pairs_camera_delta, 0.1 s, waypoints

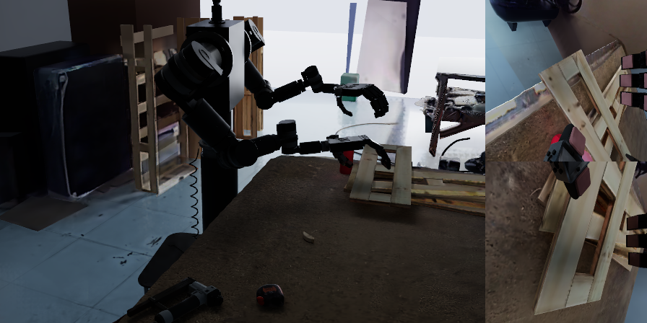R 485 20 2243, 61 12 78, 70 39 -60, 101, tips -32 88 164, 25 195 215, 22 221 191, 23 240 160. L 569 -230 2615, -18 68 -71, -98 -19 7, 101, tips -29 -94 161, 21 -202 202, 16 -227 177, 15 -244 145. Base. Camera 919, 0 -94 -34

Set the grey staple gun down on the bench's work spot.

R: position x=+0 y=-1 z=+0 rotation rx=+0.4 ry=+0.0 rz=+0.0 grip=+1 thumb thumb_x=+0 thumb_y=+0 thumb_z=+0 index index_x=+0 index_y=+0 index_z=+0 middle middle_x=+0 middle_y=+0 middle_z=+0 ring ring_x=+0 ring_y=+0 ring_z=+0 | L: position x=+0 y=+0 z=+0 rotation rx=-0.2 ry=-0.8 rz=+0.3 grip=+1 thumb thumb_x=+0 thumb_y=+0 thumb_z=+0 index index_x=+1 index_y=-1 index_z=+0 middle middle_x=+0 middle_y=+0 middle_z=+0 ring ring_x=+0 ring_y=+0 ring_z=+0 | base forward=-1 left=-6 turn_left=-0.9
